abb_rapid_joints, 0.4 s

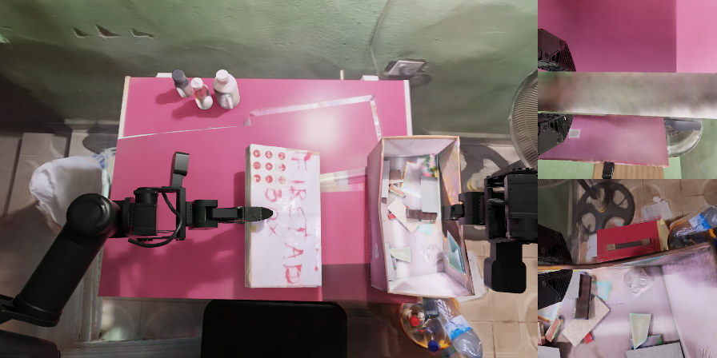R joints -102 -68 105 -96 22 -58 70, 412 -353 118, 7 -11 -99, 2 99 -11, 5. L joints -31 46 -38 -88 130 61 12, 400 34 70, 9 -91 -41, 1 -41 91, 35. Camera 302 16 873, 22 2 -98, 4 -100 -1
T_ROB_R: MoveAbsJ [-102.0,-67.8,105.3,-96.4,21.7,-58.0,70.3], vmax, fine, tool0;
T_ROB_R: g_MoveTo 5.4;
T_ROB_L: MoveAbsJ [-30.7,45.8,-37.9,-87.6,129.6,61.1,12.3], vmax, fine, tool0;
T_ROB_L: g_MoveTo 35.4;

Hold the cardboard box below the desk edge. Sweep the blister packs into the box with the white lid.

T_ROB_R: MoveAbsJ [-98.0,-64.1,101.8,-99.9,18.7,-51.5,74.9], vmax, fine, tool0;
T_ROB_R: g_MoveTo 0.0;
T_ROB_L: MoveAbsJ [-30.6,45.7,-37.7,-87.4,129.5,61.2,12.3], vmax, fine, tool0;
T_ROB_L: g_MoveTo 29.5;
